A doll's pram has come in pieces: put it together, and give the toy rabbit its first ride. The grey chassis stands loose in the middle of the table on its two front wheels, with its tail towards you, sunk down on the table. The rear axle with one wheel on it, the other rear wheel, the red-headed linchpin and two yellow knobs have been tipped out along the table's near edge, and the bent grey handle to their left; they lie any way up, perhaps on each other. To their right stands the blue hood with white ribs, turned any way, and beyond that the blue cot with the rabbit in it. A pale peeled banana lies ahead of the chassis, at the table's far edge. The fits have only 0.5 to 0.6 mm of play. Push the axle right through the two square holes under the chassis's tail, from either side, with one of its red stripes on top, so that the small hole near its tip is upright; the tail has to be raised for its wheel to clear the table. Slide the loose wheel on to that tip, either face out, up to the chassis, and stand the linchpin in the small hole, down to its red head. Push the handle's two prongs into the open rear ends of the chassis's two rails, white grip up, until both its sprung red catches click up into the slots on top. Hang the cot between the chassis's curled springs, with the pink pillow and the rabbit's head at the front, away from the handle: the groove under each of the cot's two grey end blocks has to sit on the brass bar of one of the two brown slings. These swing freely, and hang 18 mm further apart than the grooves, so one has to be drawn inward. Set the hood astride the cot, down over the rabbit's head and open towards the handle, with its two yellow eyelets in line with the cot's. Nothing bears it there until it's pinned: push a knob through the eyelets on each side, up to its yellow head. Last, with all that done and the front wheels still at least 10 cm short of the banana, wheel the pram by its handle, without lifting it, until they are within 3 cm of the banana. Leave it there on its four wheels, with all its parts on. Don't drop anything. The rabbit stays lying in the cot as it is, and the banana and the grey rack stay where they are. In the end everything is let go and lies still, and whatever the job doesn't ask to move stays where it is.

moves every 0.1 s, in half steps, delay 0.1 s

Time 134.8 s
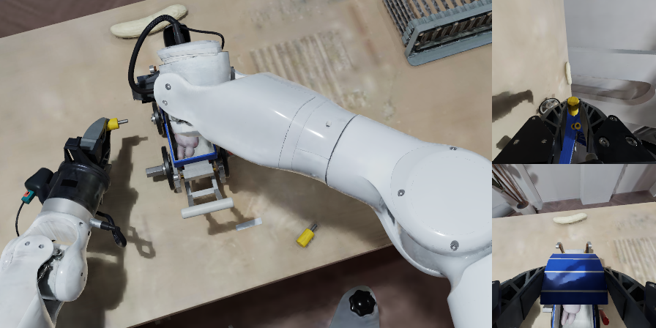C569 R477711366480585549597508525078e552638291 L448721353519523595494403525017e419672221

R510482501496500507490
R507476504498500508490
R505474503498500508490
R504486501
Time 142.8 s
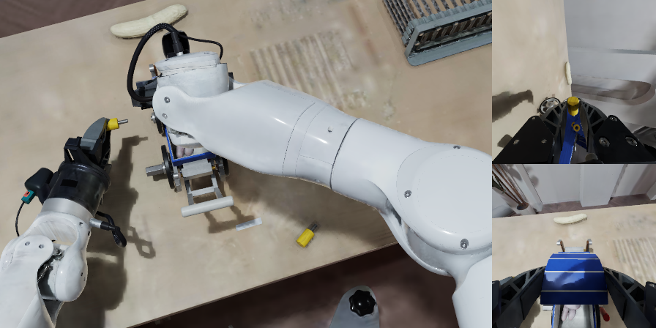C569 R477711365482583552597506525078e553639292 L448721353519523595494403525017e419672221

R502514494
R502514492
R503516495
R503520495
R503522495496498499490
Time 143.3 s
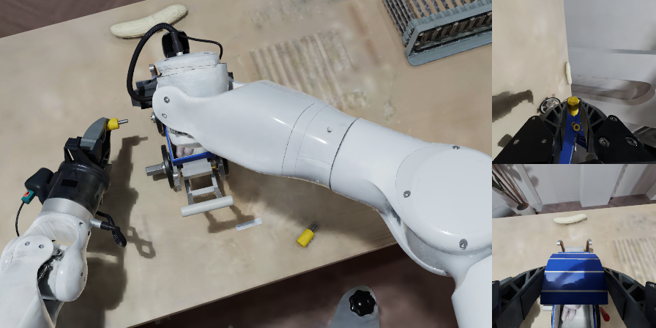C569 R476711365481583552597506525078e553639292 L448721353519523595494403525017e419672221

R502526492494498498490
R503524490495500497490
R503524488
R504524486
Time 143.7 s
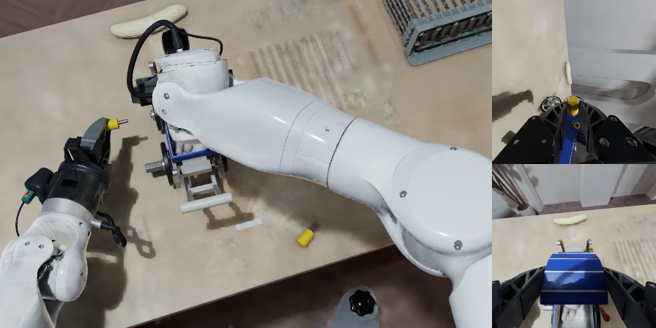C569 R476711366481583552597506525078e552639291 L448721353519523595494403525017e419672221

R506524487
R506524487
R506524487
R506524487
R506524487
R506522487
R506522487
R506524487
R506524487
R506522487
R505526489
R505528489495498497490
R505530489495498497490
R505532489495498497490
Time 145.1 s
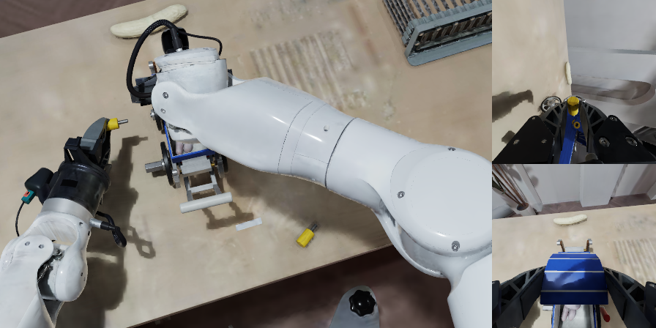C569 R476711366481583552597506525078e552639291 L448721353519523595494403525017e419672221

R506532487495498497490
R506530485495498497490
R506530485495498497490
R506530485495498497490
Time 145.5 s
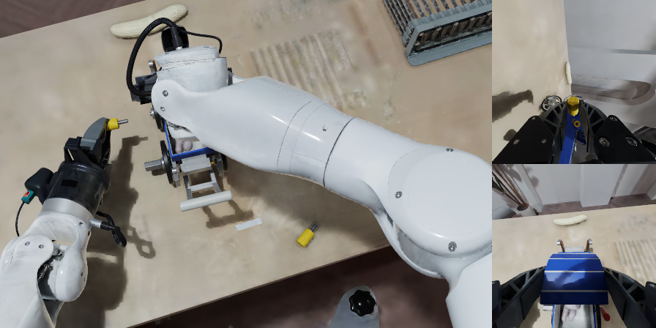C569 R476711367481583552597507525078e551639291 L448721353519523595494403525017e419672221

R507530483495498497490
R507530483495498497490
R507530483495498497490
R506530485495498497490
R506530485495498497490
R506530485495498497490
R507530483495498497490
R507530483495498497490
R507530483495498497490
R506532485493498496490
R506536485493498496490
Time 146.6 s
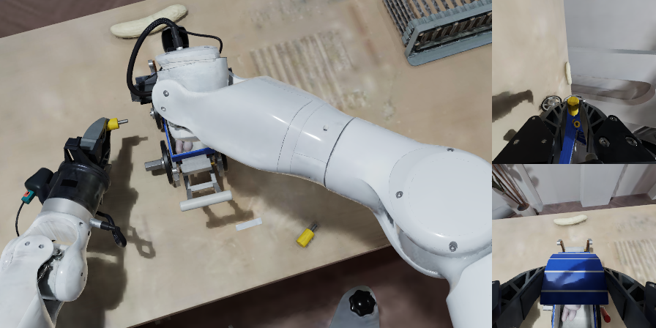C569 R476711367481583552597507525078e551639291 L448721353519523595494403525017e419672221

R506536485495498497490
R506538485495498497490
R507538483493498494490
R507538481493498494490
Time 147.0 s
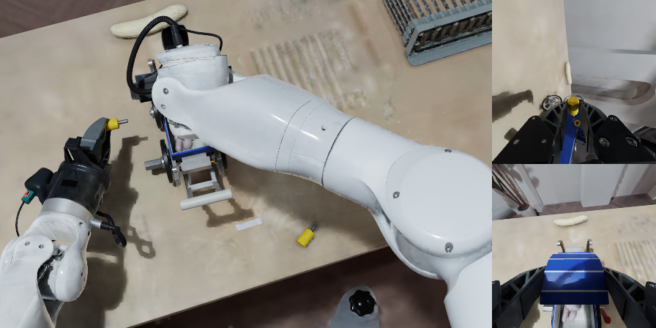C569 R476711368481583552597507525078e551639291 L448721353519523595494403525017e419672221

R508538479493498496490
R508536479493498496490
R508536479493498496490
R508536479493498496490
R507536481495498497490
R507536481495498497490
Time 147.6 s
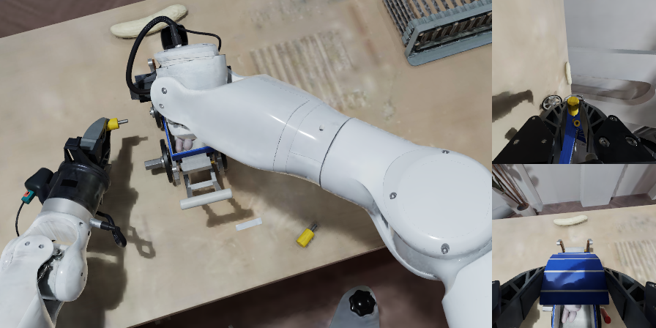C569 R476712368481583552597507525078e550639291 L448721353519523595494403525017e419672221

R508536479493498496490
R508536479493498496490
R507534481493498496490
R507534481493498496490
R507534481493498496490
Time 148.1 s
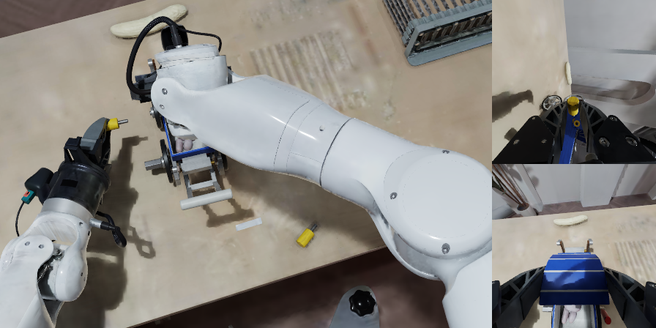C569 R476712368481583552597507525078e550639291 L448721353519523595494403525017e419672221

R507534481493498496490
R506528485498498493490
R503520488502500492490
R502514492505500491490
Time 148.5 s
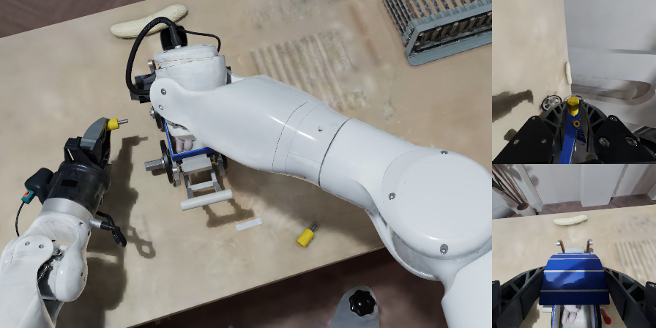C569 R476712367482583552597505525078e549639291 L448721353519523595494403525017e419672221

R499504498504500493490
R497498503503502495490
R496494507505502497490
R496498507
